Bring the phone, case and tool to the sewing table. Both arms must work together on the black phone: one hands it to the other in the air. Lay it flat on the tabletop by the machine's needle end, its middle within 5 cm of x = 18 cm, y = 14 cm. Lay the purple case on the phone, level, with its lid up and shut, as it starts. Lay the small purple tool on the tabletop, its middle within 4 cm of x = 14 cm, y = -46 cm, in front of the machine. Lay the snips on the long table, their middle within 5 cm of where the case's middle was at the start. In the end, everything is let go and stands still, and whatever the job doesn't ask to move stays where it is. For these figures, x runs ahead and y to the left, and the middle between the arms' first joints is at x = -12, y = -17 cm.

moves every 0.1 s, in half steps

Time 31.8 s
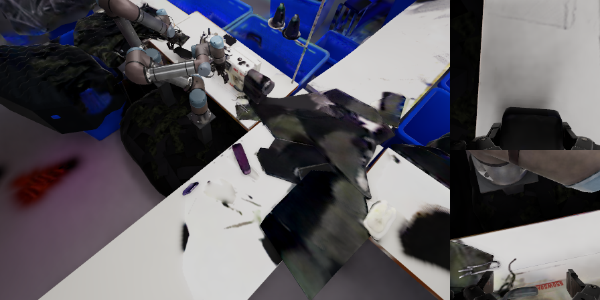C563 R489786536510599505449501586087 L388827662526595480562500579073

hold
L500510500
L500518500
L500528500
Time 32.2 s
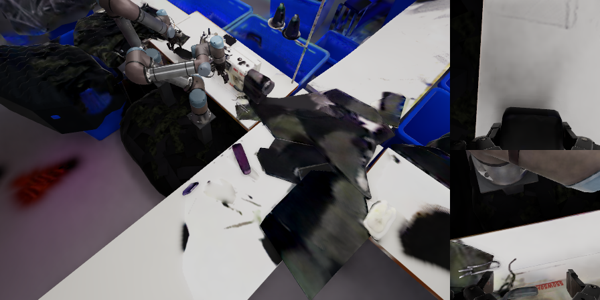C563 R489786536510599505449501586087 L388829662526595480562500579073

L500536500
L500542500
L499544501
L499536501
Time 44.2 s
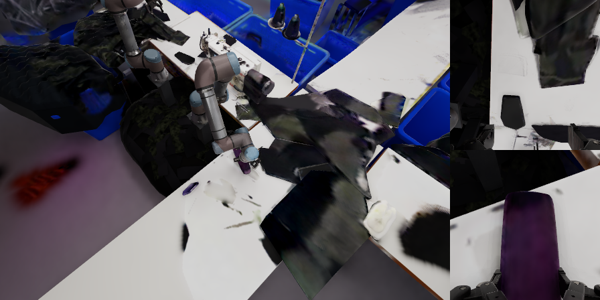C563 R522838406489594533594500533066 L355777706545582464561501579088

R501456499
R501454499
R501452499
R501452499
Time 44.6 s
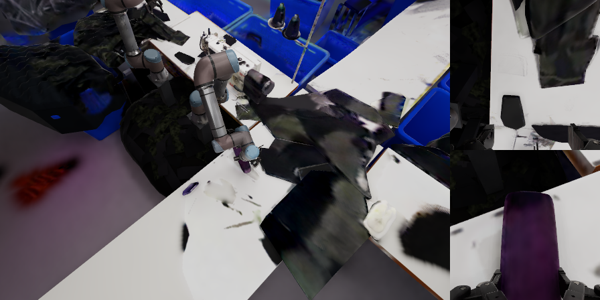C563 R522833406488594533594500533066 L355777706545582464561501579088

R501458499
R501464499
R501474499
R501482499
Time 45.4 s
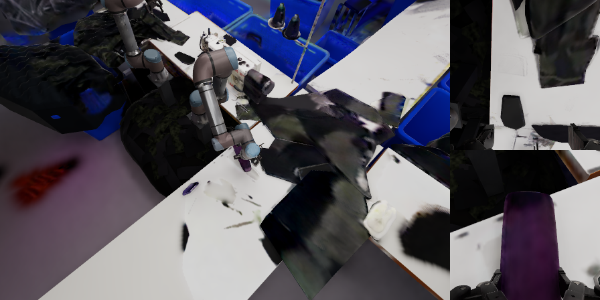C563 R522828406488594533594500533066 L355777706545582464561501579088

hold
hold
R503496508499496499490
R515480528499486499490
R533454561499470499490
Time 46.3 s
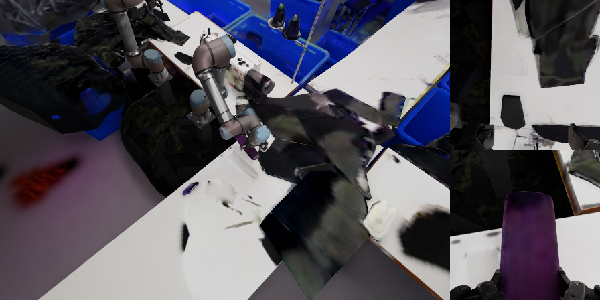C563 R530814423481595526581500558066 L355777706545582464561501579088

R538376701498412496490
R518364732500400497490
R508390692499418499490
R485376725499402499490
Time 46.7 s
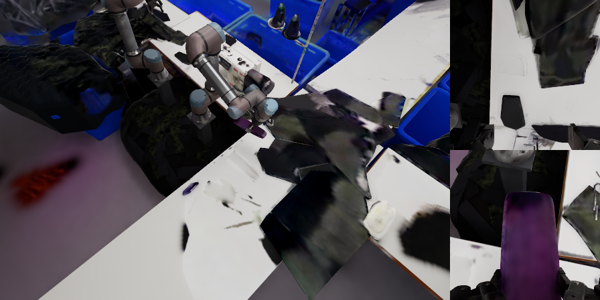C563 R534801445475595518558499581066 L355777706545582464561501579088

R452366749499388499490
R452394702500408500490
R419384720500394500490
R381384723499384501490
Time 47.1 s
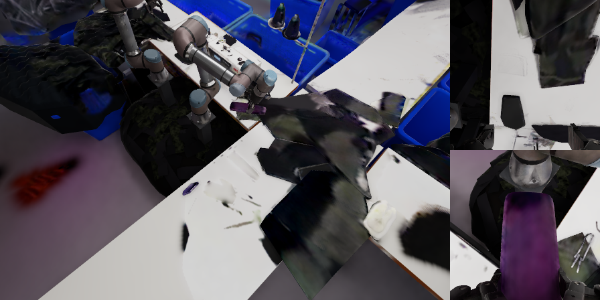C563 R529784474470595505515500599066 L355777706545582464561501579088

R395410676499406501490
R359408678500394503490
R332412666499386504490
R359432626500410503490
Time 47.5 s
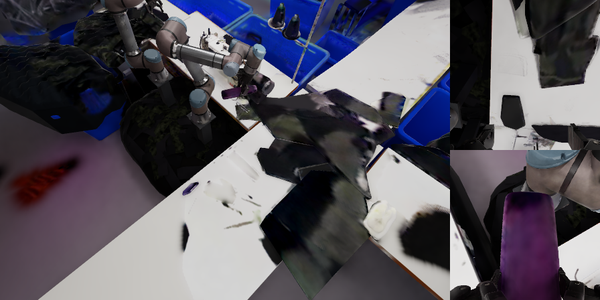C563 R513772497471595491471501596066 L355777706545582464561501579088

R336434615499402504490
R322442596499400504490
R308446578497394506490
R306454557496396504490
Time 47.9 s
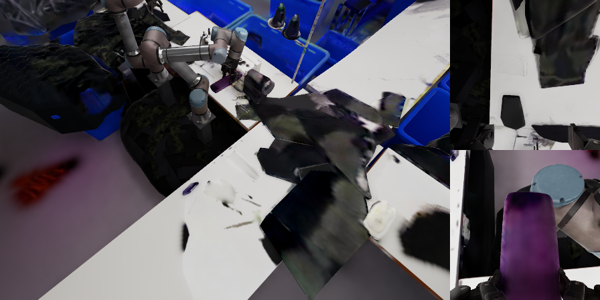C563 R493764510476595479435501576066 L355777706545582464561501579088

R321466535496406504490
R352476517497422503490
R391486505497442503490
R431494501497462503490
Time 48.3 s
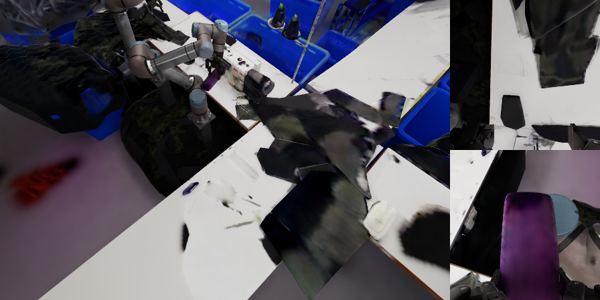C563 R474760513484594471413501549066 L355777706545582464561501579088

R460498498500478503490
R480500498500488503490
R490502499
R496502499
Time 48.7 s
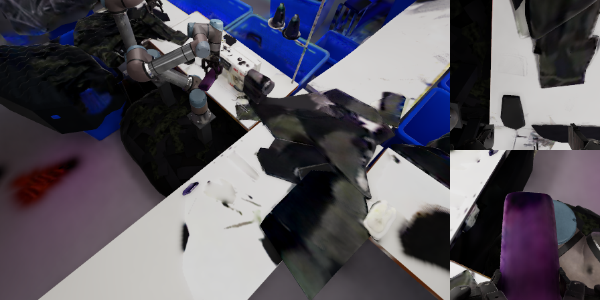C563 R470759513486594470410500543066 L355777706545582464561501579088

hold
hold
hold
R502500504
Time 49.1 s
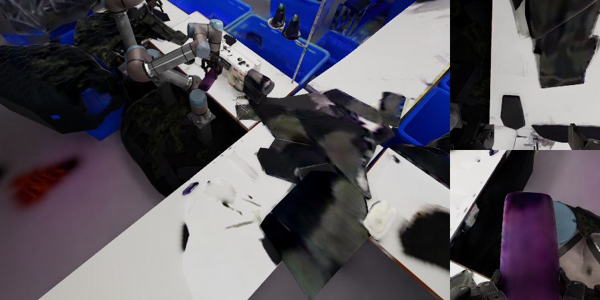C563 R470760513485594469409500542066 L355777706545582464561501579088

R507498513500498500490
R516494529500492500490
R524490550501486499490
R530486576503480497490
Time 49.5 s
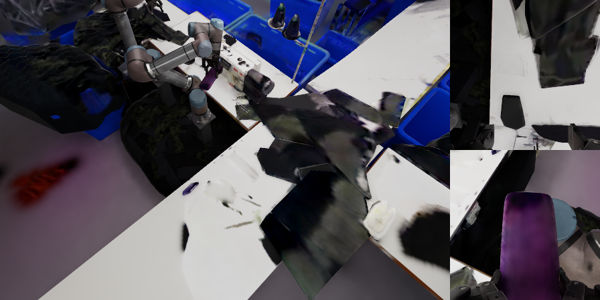C563 R471760516486594469408499539066 L355777706545582464561501579088

R531484604503474497490
R526486632503468497490
R515490659503464497490
R494498687501460499490
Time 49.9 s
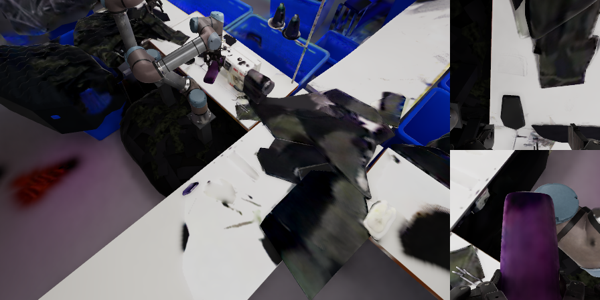C563 R475758530491594468404500527066 L355777706545582464561501579088

R468508709503456500490
R436518725503454500490
R399528732501454501490
R410524679500464500490
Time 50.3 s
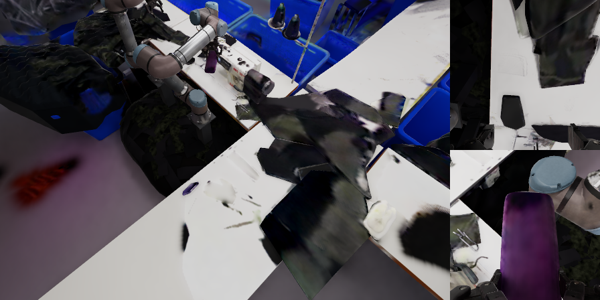C563 R469760555497595468400499509066 L355777706545582464561501579088

R381534676500466500490
R352542668500466500490
R320552668500464500490
R350542630500472500490
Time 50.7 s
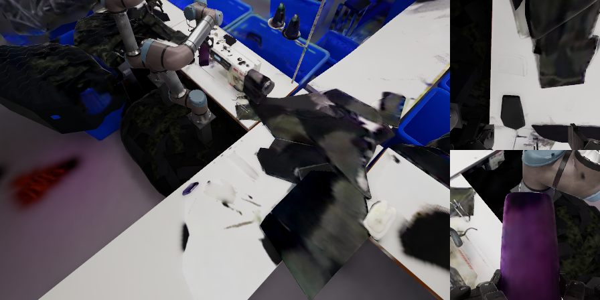C563 R453764576501594467400499494066 L355777706545582464561501579088

R331548618499470499490
R322552601499472499490
R312556589499472499490
R313556573499474499490
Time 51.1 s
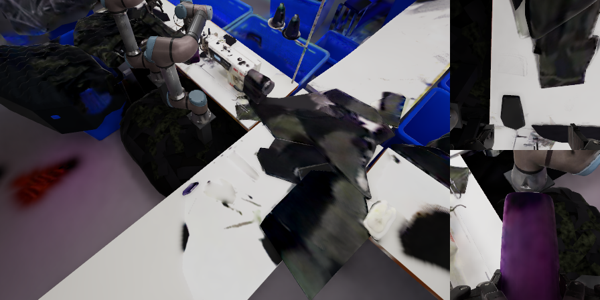C563 R432771589506594467402500482066 L355777706545582464561501579088

R335550556499478499490
R372538539500484500490
R414526524500490500490
R450514516
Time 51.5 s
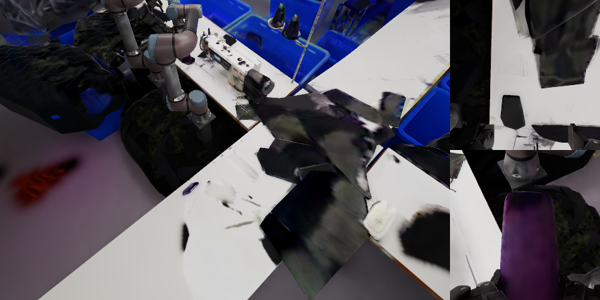C563 R416776594509594467403500474066 L355777706545582464561501579088

R473506508
R486502506
R493500504
R496500504
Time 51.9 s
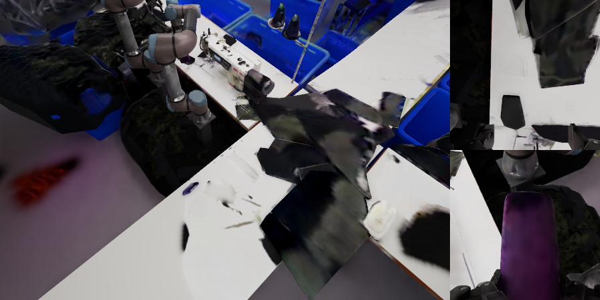C563 R414776594509594467404500473066 L355777706545582464561501579088

R499500504
hold
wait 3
R500508514500496500490
R497528552500484500490
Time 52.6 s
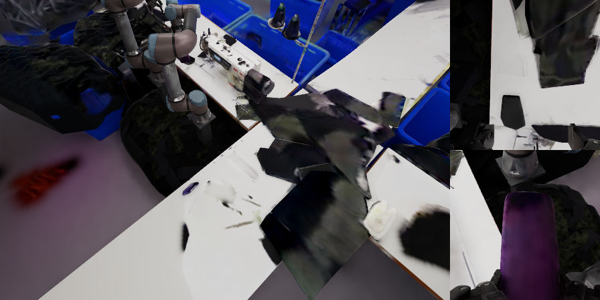C563 R413777595509594467404500473066 L355777706545582464561501579088

R492562608503466500490
R484606666503446500490
R475650713503428500490
R478630677501438501490
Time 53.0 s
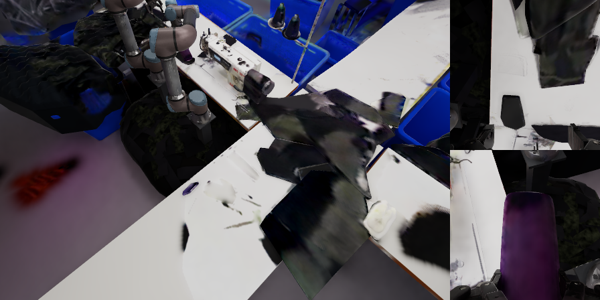C563 R412787612515594470410500455066 L355777706545582464561501579088

R470660692500432500490
R465684692500428500490
R469650649499442499490
R465666648499442499490
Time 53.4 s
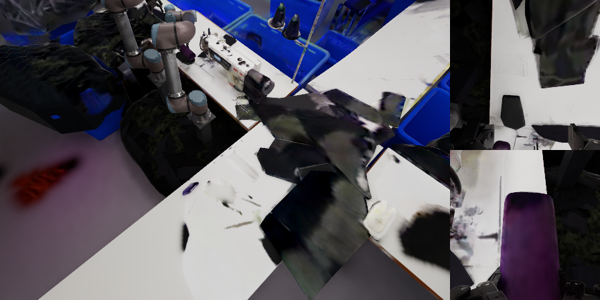C563 R408806635522594476426500433066 L355777706545582464561501579088

R465658627497446497490
R470636604499456499490
R478600573499468499490
R487562543499480499490
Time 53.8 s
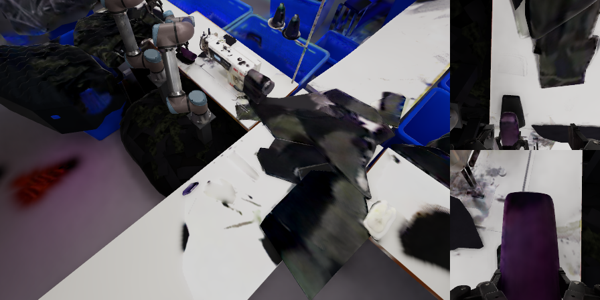C563 R405822647527594479439500421066 L355777706545582464561501579088

R494534521499488499490
R496516510
R497508503
R499504501
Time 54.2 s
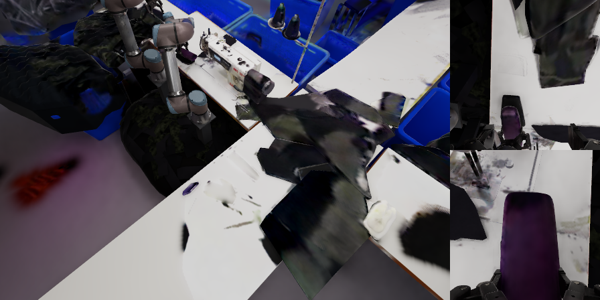C563 R404826650528594480443500418066 L355777706545582464561501579088

hold
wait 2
R501508499
R501518499
R501530499
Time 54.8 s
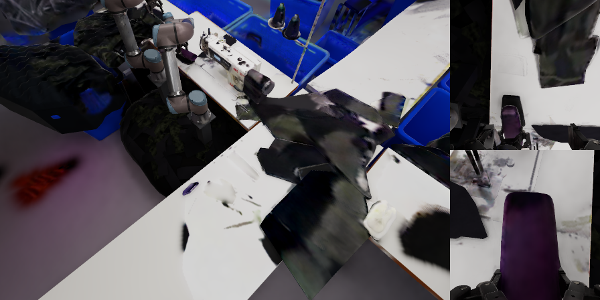C563 R404826650528594480443500418066 L355777706545582464561501579088

R500540497
R500542497
R500542497
R500536497
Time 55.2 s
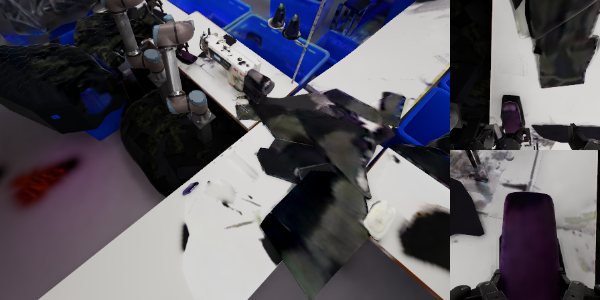C563 R404831650528594480443500418066 L355777706545582464561501579088

R500530497
R500522497500502500521
R500516497500502500521
R500510497500502500521
